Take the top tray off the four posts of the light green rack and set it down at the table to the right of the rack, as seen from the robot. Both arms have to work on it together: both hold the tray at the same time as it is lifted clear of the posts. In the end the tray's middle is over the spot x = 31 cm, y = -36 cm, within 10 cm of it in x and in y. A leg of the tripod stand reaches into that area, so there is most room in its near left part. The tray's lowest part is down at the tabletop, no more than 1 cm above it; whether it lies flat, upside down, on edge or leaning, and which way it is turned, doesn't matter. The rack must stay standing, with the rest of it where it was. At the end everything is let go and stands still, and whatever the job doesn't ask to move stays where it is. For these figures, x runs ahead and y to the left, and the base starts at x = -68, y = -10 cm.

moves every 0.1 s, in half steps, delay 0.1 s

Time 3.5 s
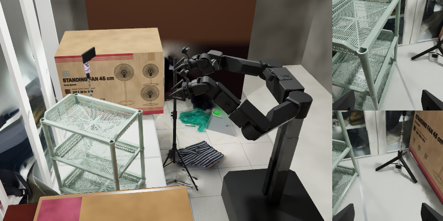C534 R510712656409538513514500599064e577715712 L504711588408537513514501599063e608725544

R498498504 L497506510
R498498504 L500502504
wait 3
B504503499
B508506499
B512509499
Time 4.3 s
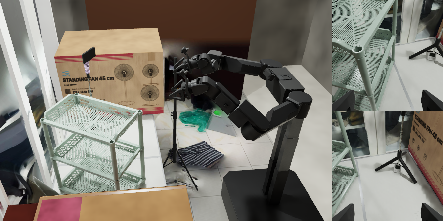C534 R509712656409538514515500599064e576715711 L504711589408537514515500599063e606725544

B515511499
B516512499
B516513499
B516513499
B516513499
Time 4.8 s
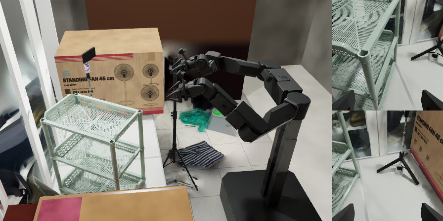C534 R505712652409538514515500599064e572715707 L499711585408537514516500599063e602725540

B517512499
B517512498
B517512498
B517512498
B516513499
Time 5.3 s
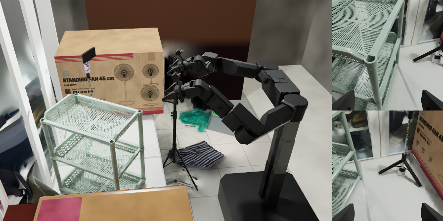C534 R500712649409538514515500599064e567715704 L494711582408537515516500599063e597725536

B516513499
B516513499
B516513499
B516512498
B517512498
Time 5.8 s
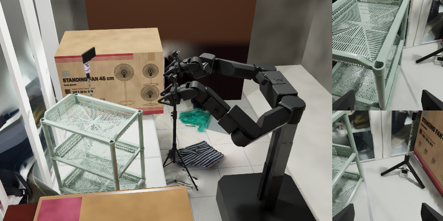C534 R496712645409538515516500599064e563715700 L489711578408537515516500599063e592725532

B517512498
B517512499
B516513499
B516513499
B516513499
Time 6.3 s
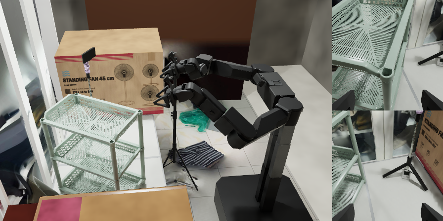C534 R491712641409538515516500599064e558715696 L485711574408537515516500599063e587725528

B516512498
B516512498
B516512498
B517512499
B517512499
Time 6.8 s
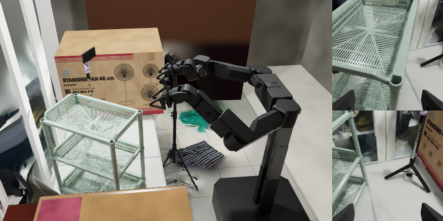C534 R486712638409538515516500599064e554715692 L480711571408537515517500599063e582725524

B517513499
B516513499
B516513498
B516513498
B516512498
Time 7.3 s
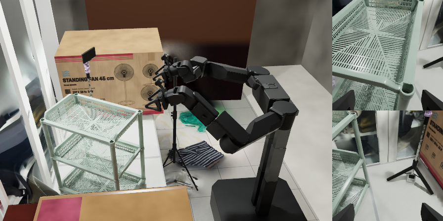C534 R481712634409538515517500599064e549715688 L475711567408537516517500599063e577725520

B516512499
B517512499
B517512499
B517513498
B516513498
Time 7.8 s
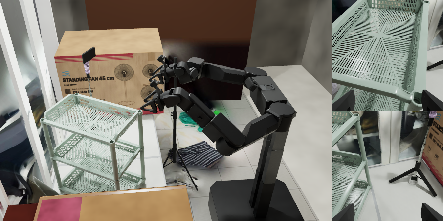C534 R477712630409538516517500599064e545715684 L470711563409537516517500598063e572725517

B516513499
B516513499
B516512498
B516512498
B516512499
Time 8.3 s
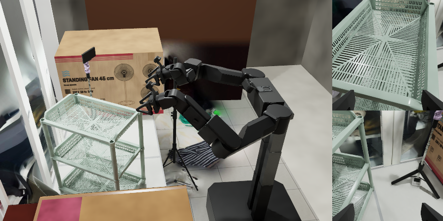C534 R472712627409538516517500599064e541715681 L465711560409537516518500598063e568725513

B517512499
B517512499
B517513498
B517513498
B516513498
